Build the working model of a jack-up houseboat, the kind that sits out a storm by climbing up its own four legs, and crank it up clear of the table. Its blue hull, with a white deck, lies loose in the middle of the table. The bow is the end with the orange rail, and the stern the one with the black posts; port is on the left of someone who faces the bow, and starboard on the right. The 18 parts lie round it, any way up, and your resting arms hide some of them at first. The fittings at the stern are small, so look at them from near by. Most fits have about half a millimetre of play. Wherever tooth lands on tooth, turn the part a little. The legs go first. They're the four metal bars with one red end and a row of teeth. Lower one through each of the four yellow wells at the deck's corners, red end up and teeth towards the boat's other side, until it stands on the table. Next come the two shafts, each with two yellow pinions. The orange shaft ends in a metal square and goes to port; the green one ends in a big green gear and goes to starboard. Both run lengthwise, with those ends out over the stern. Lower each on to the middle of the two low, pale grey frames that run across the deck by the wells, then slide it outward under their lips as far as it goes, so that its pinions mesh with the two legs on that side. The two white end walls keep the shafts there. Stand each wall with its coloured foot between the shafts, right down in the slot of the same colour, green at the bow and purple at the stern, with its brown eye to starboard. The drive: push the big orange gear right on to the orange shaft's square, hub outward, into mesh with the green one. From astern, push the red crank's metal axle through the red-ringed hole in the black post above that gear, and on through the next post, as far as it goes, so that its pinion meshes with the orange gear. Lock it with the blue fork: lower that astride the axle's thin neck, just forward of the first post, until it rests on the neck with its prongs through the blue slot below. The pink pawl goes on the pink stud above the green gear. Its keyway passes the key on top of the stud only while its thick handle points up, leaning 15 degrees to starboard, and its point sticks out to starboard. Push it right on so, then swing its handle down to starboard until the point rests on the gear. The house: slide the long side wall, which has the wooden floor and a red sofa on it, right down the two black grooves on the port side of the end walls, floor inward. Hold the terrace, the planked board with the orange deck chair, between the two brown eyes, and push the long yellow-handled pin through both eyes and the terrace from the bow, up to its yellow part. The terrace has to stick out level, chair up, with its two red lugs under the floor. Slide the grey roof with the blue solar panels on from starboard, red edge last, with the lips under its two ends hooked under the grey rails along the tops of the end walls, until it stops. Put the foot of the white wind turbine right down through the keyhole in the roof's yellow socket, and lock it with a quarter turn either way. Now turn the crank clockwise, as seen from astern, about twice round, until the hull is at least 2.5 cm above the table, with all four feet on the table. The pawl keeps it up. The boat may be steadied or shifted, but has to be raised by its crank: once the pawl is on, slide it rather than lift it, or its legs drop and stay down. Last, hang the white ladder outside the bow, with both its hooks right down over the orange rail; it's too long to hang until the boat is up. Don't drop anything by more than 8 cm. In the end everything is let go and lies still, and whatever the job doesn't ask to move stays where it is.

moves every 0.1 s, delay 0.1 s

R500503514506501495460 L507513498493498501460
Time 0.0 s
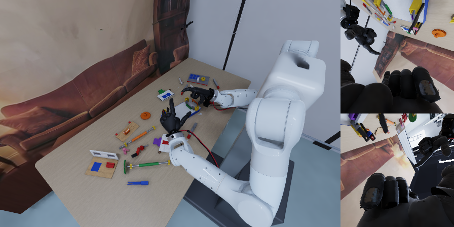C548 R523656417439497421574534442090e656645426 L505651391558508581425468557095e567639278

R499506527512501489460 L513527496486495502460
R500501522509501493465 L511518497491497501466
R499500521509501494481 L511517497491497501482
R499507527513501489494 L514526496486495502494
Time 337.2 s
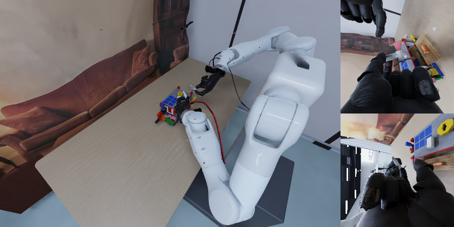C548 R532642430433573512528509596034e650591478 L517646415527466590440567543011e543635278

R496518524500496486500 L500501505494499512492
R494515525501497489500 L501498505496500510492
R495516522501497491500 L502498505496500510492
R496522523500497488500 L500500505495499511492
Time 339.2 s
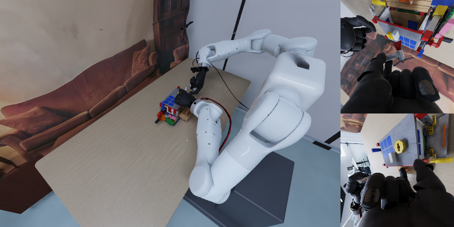C548 R529665453468595508517497598034e627595479 L516648425524529593405486529011e528635293

L501503508497501518492e498502509
L501503507497501519492e500504509
L501505507497502518492
L500504507497502518492
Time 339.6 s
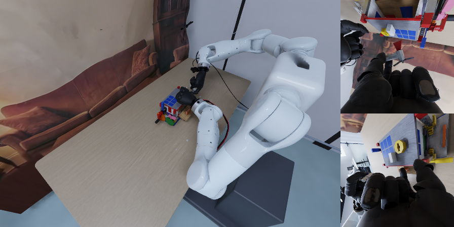C548 R529665453468595508517497598034e627595479 L516649428517538591412465531011e526635297

L499502507497501518492
L500502508497502518492e500502508
L500503508497502518492e502504506
L499504504498501510492
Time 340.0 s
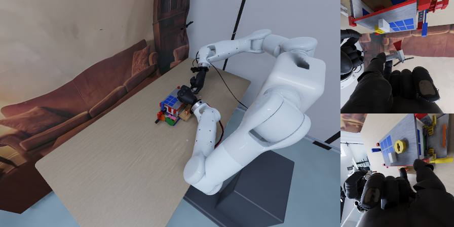C548 R529665453468595508517497598034e627595479 L515649431506545589427441535011e524635300

L501503501
L501499501
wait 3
L500500503499502507492
L500501506498505515492
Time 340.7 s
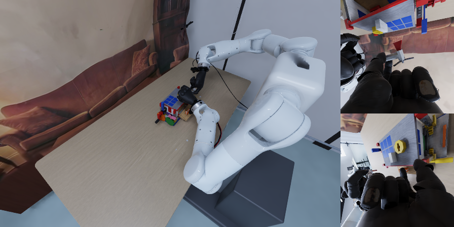C548 R529665453468595508517497598034e627595479 L516650431505547588430438537011e524635301

L498504506498506518492
L497504506498506518492e501501500
L497504506498507518492e503502499
L496504505498506516492
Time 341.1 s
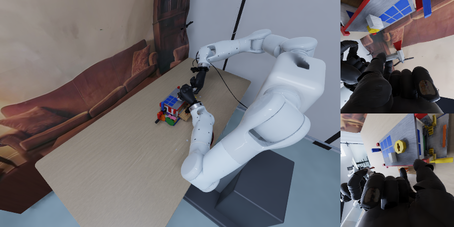C548 R529665453468595508517497598034e627595479 L516650434501550587453424544011e521633302

L496503505498506517492
L497502506499506518492
L497504506498506518492e496498504
L497504507498507518492e497498504
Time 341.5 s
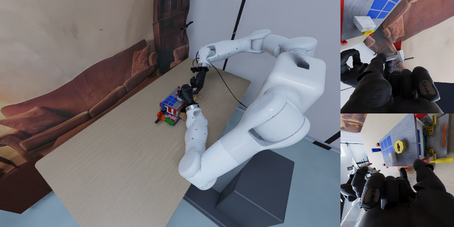C548 R529665453468595508517497598034e627595479 L515652437496552585482416550011e519632304

L496501507499506517492
L496501507499506517492
L498502507498507517492
L497503506498506518492
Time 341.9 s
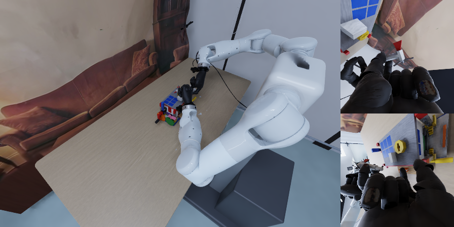C548 R529665453468595508517497598034e627595479 L514652439492552585505415552011e517630306

L497502506498507518492
L498502507498508517492
L498501508498508516492
L498501507497509516492
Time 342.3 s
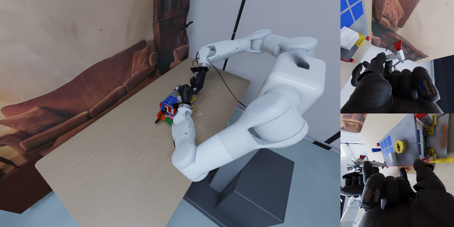C548 R529665453468595508517497598034e627595479 L514653441488551585532421552011e513626309

L498501507496510516492
L496501507496510515492
L497501507496511515492
Re498495501 L497501507496511515492
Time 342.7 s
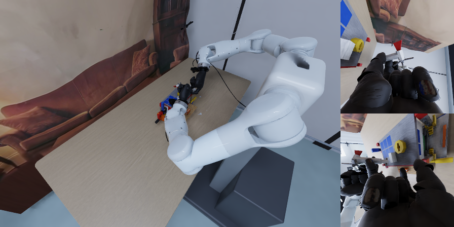C548 R529665453468595508517497598034e627595479 L514654444489554583560437549011e508621314

Re498495501 L497500507496510515492
L498501507496510515492
L498500507496511515492
L497500508496511516492
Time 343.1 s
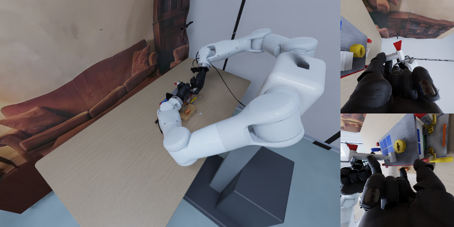C548 R529665453469595508517498599034e627594479 L513654446490556582577453542011e505617319

L497500508496510516492
L498501507496510515492e497490517
L498501507496510515492e498490518
L497499508497510514492
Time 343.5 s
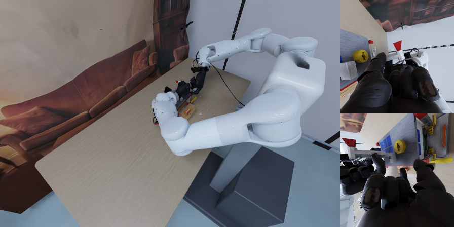C548 R529665453468595508517497599034e627594479 L513656449489559580593477530011e503611327

L497499508496511515492
L497501508496511515492
L498504506498506510492
L499507503499502504492
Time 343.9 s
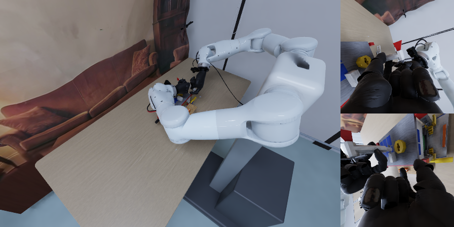C548 R529665453468595508517498599034e627594479 L512656452489561579599497517011e502606334

L500510500
L500508501499501501492
L501509500499502502492
L501508501
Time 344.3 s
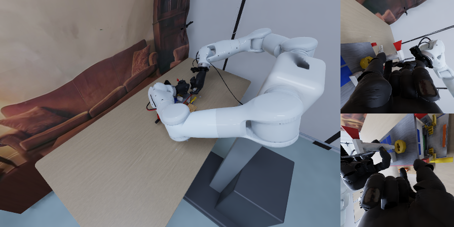C548 R529665453468595508517498599034e627594479 L512659452488561578599500515011e503606337

L500507501
L501505500
L501503499
hold
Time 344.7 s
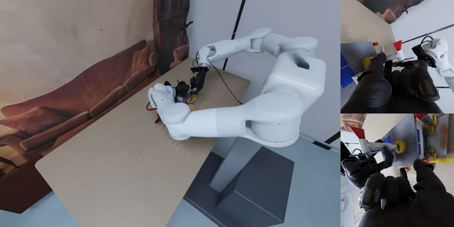C548 R529665453468595508517498599034e627594479 L512661452488561578599500515011e503607338

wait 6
L501503500500499501492
L501505500
L501505499
L499504500
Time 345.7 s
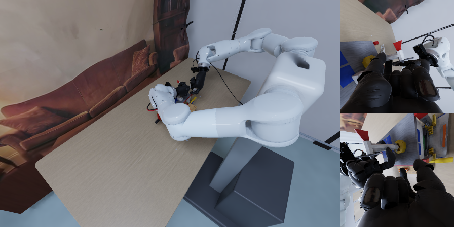C548 R529665453468595508517498599034e627594479 L512662452488561578599501515011e503607337

L499504500
L500504500
L500504501
L500504501
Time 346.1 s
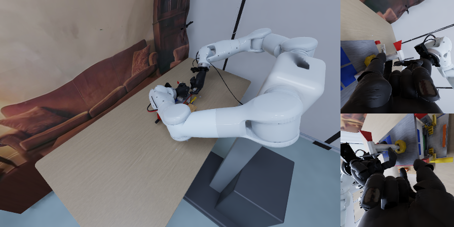C548 R529665453468595508517498599034e627594479 L512664452487561578599501516011e504608338

L500504500
L500505500
L500503500
hold
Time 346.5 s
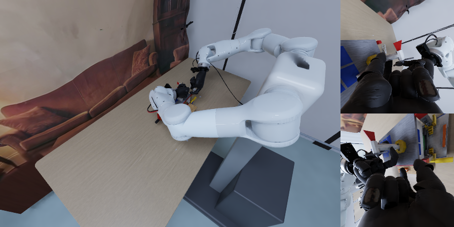C548 R529665453468595508517498599034e627594479 L512665452487561578599501516011e504609338

hold
hold
L499502500499500501492
L498503499498501501492
L499503499
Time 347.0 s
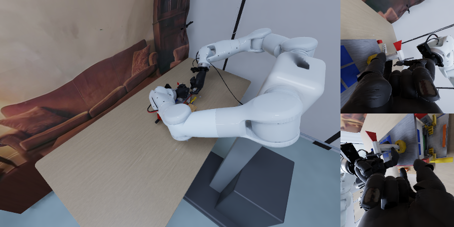C548 R529665453468595508517498599034e627594479 L512666452487562577599501515011e504609339

L498502500
L499503500
L499504500
L499503500
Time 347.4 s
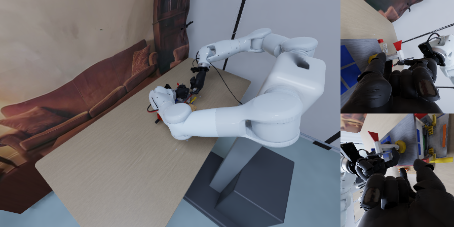C548 R529665453468595508517498599034e627594479 L512667452488563577599502515011e505609339

hold
hold
hold
R505496513497506497500
R509493526495513494500
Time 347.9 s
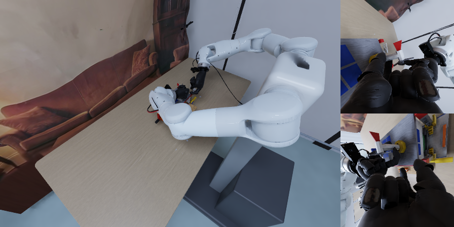C548 R529665454469595507518498598034e627594479 L512668452488563577599502515011e505609339

R512495536495516493500 L500501500500493500492
R512497535495516493500 L501501500500486500492
R512503534495516492500 L503501498500484500492
R512507534495516493500 L503501498500483500492
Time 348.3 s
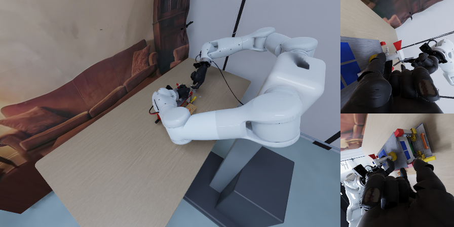C548 R534663468482598504542503591034e632593480 L511668453474562574595502531011e503610333

R513513533495516493500 L504501497500483499492
R513517534495516492500 L504501497500483499492
R508512521497509495500 L504501498500490500492
R508513519498509496500 L504501498500491500492
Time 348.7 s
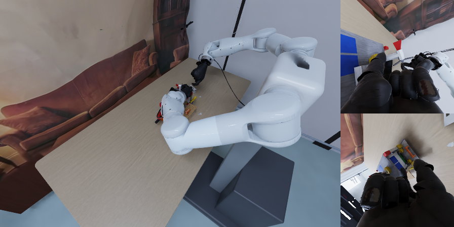C548 R538668480492600501559504581034e633594479 L512668452459562567586502552011e503612325

R509518522496512494500 L500501499500487500492
R509517521497510494500 L503501499500490499492
R508519519497509495500 L503501498499490499492
R508524519496510495500 L500501498499488500492
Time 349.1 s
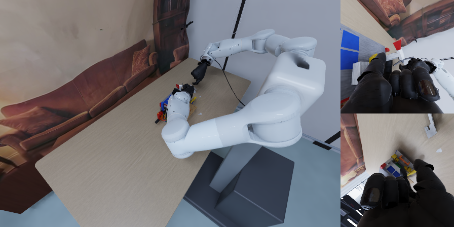C548 R540673487498600497569504572034e632596479 L512668452449562560577502564011e503613323

R510526521496510495500 L503501499500489500492
R506515511498505497500 L502501499500494499492
R505513508499504497500 L502501499500496499492
R504514508498505497500 L500501499500494500492
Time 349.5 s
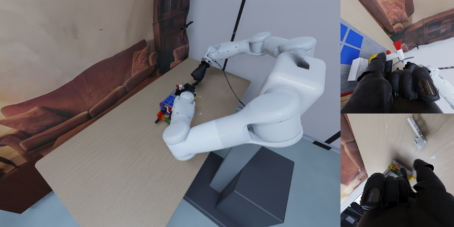C548 R543681493502600494577502564034e629599478 L512668452442562553568501573011e505616323

R506515509498505497500 L502501500500494500492
R505512508498504498500 L502501500499496499492
R504509505498503498500 L501501499499497499492
R504508504499502498500 L501501499500497500492
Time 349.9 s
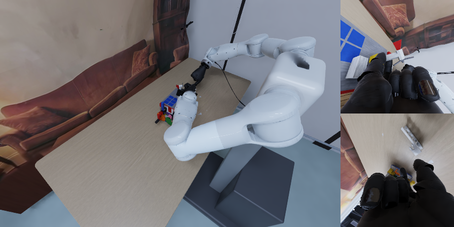C548 R544685497505600491581501559034e626601477 L512668452438562548563501578011e506617323

R503507504499502499500 L501501499500497500492
R503508503499502499500 L501501500500497500492
R503508503499502499500
R503506502498502499500 L501501499499498500492
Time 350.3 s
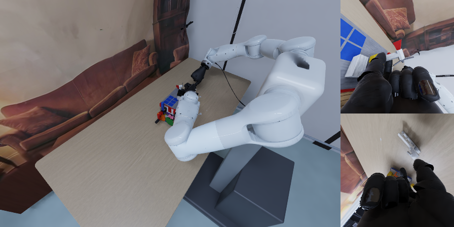C548 R545688499506599490583501556034e625603477 L512668452436562546559501581011e507619324

R502503501 L501501499499491500492
R502502500 L501501500500484499492
R501501499 L502501500500482499492e518522509
R501501499 L502501499500482499492e520522511
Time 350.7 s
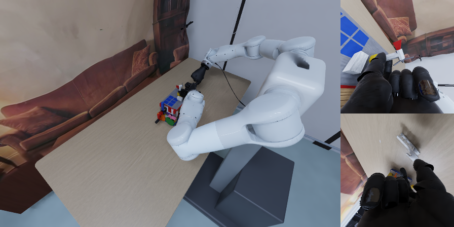C548 R545689500506599489583501555034e624603476 L512668452428561533542502591011e510623327

R501501499 L502501499500482499492
R502501499 L502501500500482499492
R502501499 L501501500500482499492
L501501500500482499492
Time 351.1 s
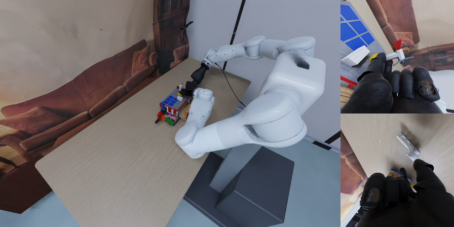C548 R545689499506599489583501556034e624604476 L512668452422562512517501599011e519631333

L501501500500482499492
L501501500499482499492
L501501501499481499492
L500501501500481500492
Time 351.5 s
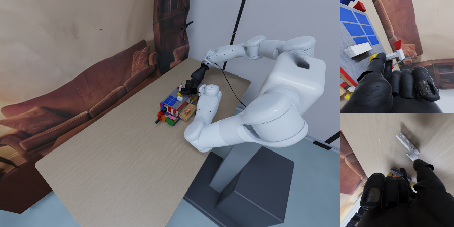C548 R545689499506599489583501556034e624604476 L512668452422562491489501599011e529635342

L500501500500490500492
hold
hold
hold
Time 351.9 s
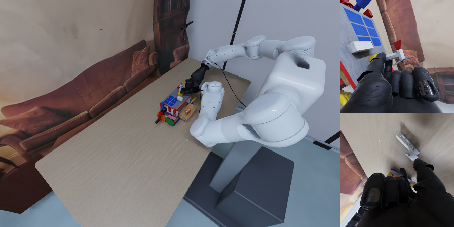C548 R545689499506599489583501556034e624604476 L512668452423562484481501598011e534636347

hold
L500501500
hold
L501500500500500500518
L501500500500500500518
L501500500500500500511
hold
